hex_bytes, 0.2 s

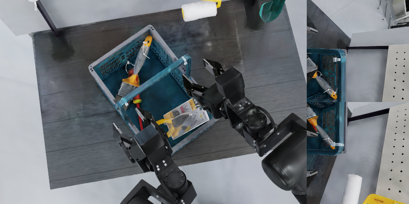R 101 913 266, -52 47 71, 81 0 59, 54. L -56 915 151, -51 47 72, 81 0 58, 54. Camera 1133, 0 98 21, 100 0 0

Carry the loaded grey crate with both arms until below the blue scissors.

8318068838008008007F28287FB8888017FF80380C
